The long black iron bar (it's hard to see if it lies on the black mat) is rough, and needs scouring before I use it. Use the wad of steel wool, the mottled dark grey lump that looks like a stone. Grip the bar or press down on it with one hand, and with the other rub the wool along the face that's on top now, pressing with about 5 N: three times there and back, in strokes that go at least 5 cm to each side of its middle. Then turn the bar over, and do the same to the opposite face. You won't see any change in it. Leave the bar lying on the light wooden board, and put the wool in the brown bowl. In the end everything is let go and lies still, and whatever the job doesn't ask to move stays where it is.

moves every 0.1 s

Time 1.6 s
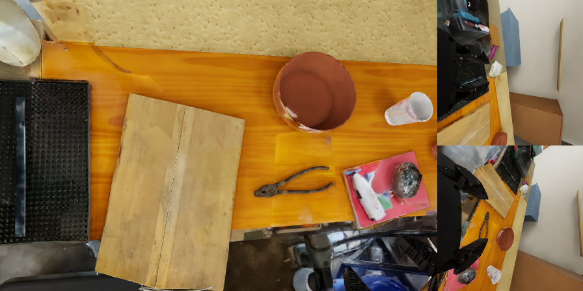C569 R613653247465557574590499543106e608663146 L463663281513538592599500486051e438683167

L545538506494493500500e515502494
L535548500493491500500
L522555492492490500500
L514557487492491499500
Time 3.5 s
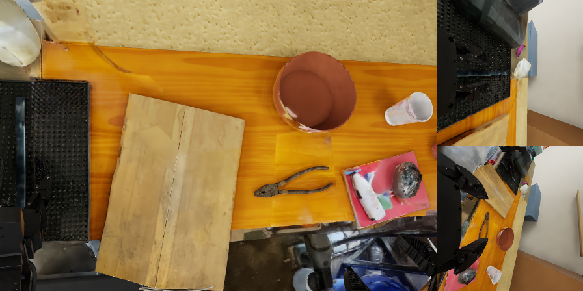C569 R613653247465557574590499543106e608663146 L474706282492550586600500509046e435682158

L501502501500500500460
L500499501500500500460
L500499501500500500476
L500499501500500500485
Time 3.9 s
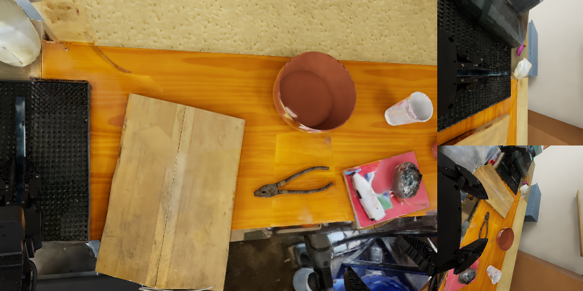C569 R613653247465557574590499543106e608663146 L474706283492550586600500508016e435682158

L500499501500500500485
L500499501500500499485
hold
hold
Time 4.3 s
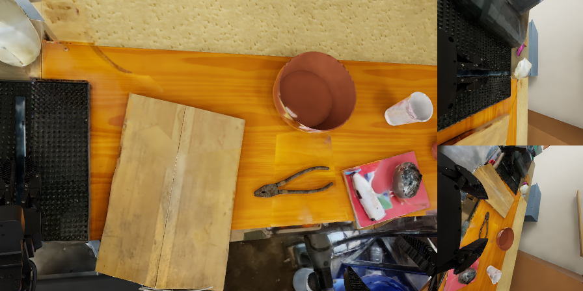C569 R613653247465557574590499543106e608663146 L474706283493550586600500508016e436682158

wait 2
L501493500
L502486500
L513471500501507500490
L523458501502515500490e483498521
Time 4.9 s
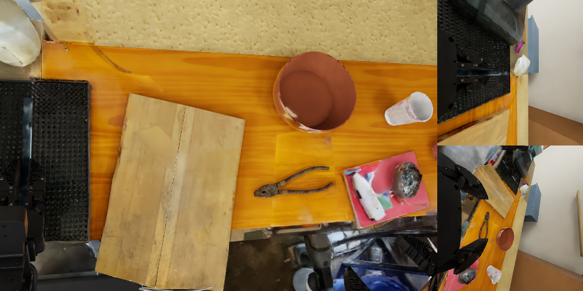C569 R613653247465557574590499543106e608663146 L479700281500552585600500501016e434682162

L540457500503526500490e471494531
Re503495494 L551463500503534500490
Re503494493 L559475498502540500490
R502500499 L562483497502542501490
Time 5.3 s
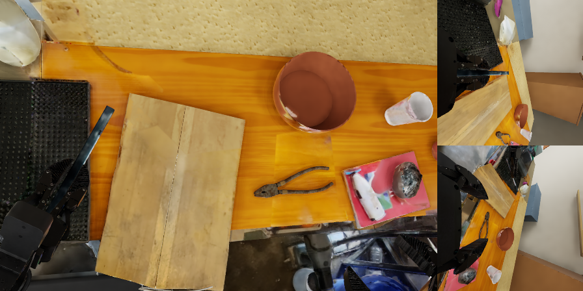C569 R614653247465557574590499543106e608662145 L502689279544551574587498450016e422677177

L562496497502542502490
L562503497502541501490
R505502503500501500483 L554515497501533501490e497481545
R511504505499502499483 L548521498501527501490e511490536
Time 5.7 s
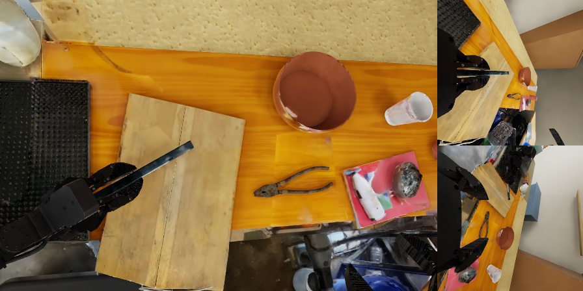C569 R615653247466557574591499542100e609661145 L526692276576550541548499412016e416668197

R523509512497504499486 L536526497500517501490
R533513518496505498493 L524525499501509500490
R542517522494507498500 L512520499500504500490
R547519524494508498500 L505514499
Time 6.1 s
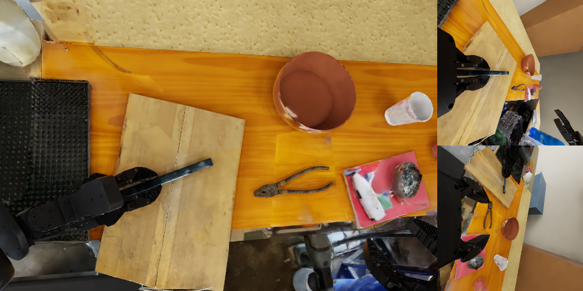C569 R630659254474563573594499534089e616657149 L534702275580551532537500407016e420668202

R548520526494508499500 L502504501501500500523
R548521526493508499500 L502500500501500499523
R548522526493509499500 L502499499500500499520
R548522525494509499500 L500502498499500500508
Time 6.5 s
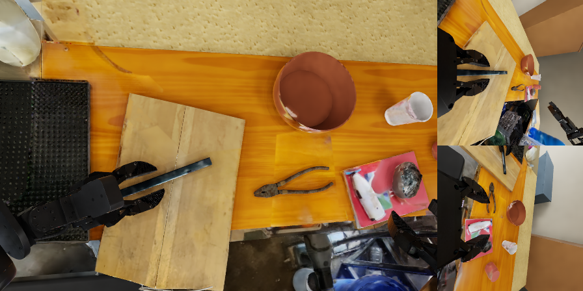C569 R651667264485570569598499522089e624652158 L535702275581550532537500407036e419668201

R547523525494508499500 L495500496
R548524526494508499500 L489498495
R547526525494509500500 L474497490501500499500
R546528524494509500500 L464497484502500497500
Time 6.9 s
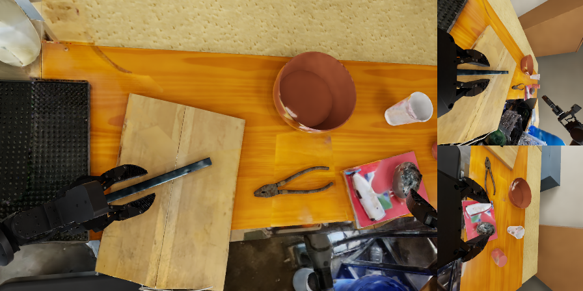C569 R671677273494576564600499510089e629646170 L528700273582548532536501407037e413666197

R538528521494508500500 L453500479501499496500
R531528518495507500500 L448501476501500495500
R518522511497505501500 L450503479501500497500e468484457
R508517505498503501500 L456506481e476485463
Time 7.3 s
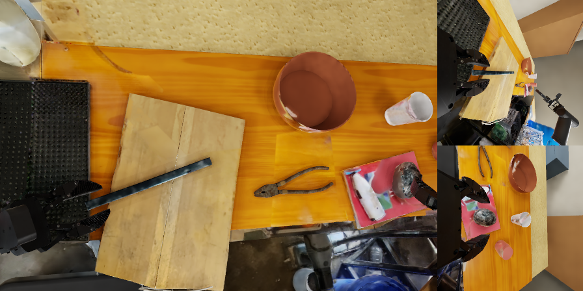C569 R682688279500581559600499501089e632642180 L509700265584542533536501407037e399661182

R502508503 L471505486
R500502502 L482506491
L493503495
L497502498
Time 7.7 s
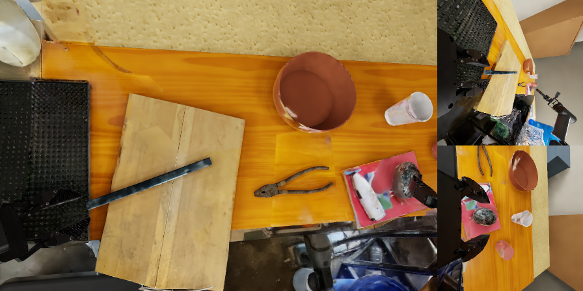C569 R683689279500581559600500501089e632642181 L502701262584542533537500407037e394657177

hold
hold
hold
hold
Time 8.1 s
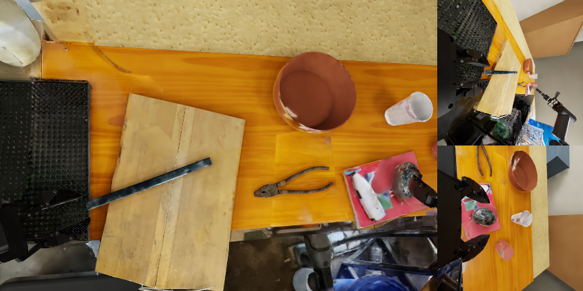C569 R683689279500581559600500501089e631642181 L502701262584542533537500407037e395658177

hold
R499511504497501500500 L505503502
R499522508494503500500 L510506505
R497532513493503500500 L517508507
R497537516493503500500 L519509509
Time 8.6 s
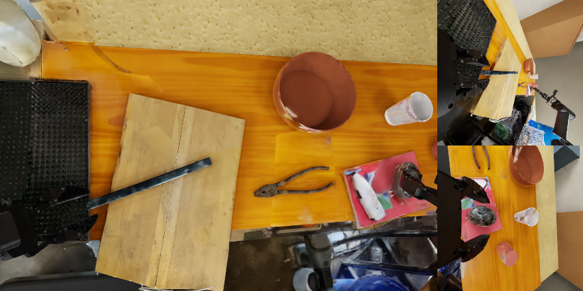C569 R683699283503585552600499497089e631641187 L507704264584543533537500407037e398661179

R496528512496502501500 L515507507
R496517509 L510505505
R499507504500500500460 L505503502500499500463
R499503501499500500460 L502501500500500500463
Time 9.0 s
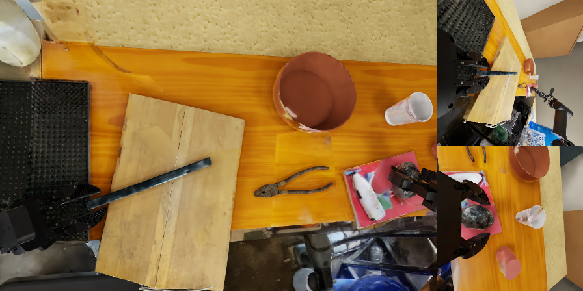C569 R682705285502586550600500496073e629642192 L510705266584542534537500407022e401663181

R500500501500500500460 L501500499500500500473
R500500500500500500460 L501500500500500500485
R500500500500500500460 L501500500500500500485
R500501500500500500460 L501500500500500500485
